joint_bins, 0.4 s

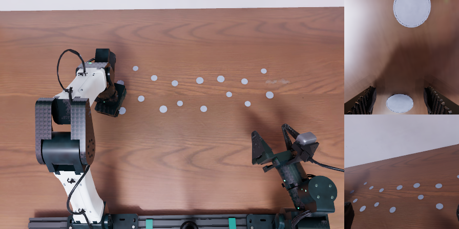R joints -1 1 1 -4 -21 18, 233 -199 187, 94 33 -7, 29 -90 -34, 96. L joints -2 120 77 -48 2 -74, 371 245 13, -1 0 -100, 96 -29 0, 38. Camera 30 25 906, 33 4 -94, 0 -100 -4

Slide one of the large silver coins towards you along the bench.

128 128 128 128 128 128 255 124 127 132 123 128 127 57
